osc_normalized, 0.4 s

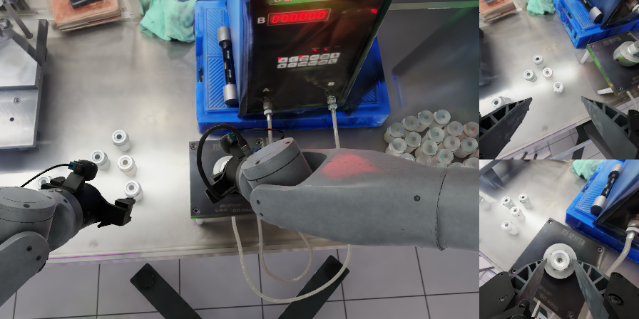R 438 13 127, 40 26 -88, 54 -84 -1, 40. L 394 228 135, 45 -16 -88, -34 -94 0, 81. Camera 173 7 879, 35 -1 -94, -4 -100 0

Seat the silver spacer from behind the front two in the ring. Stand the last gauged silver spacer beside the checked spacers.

[0.002, -0.006, 0.044, -0.015, 0.000, -0.003, -0.02, 0.000, -0.003, 0.002, 0.000, 0.000, 0.000, -1.00]
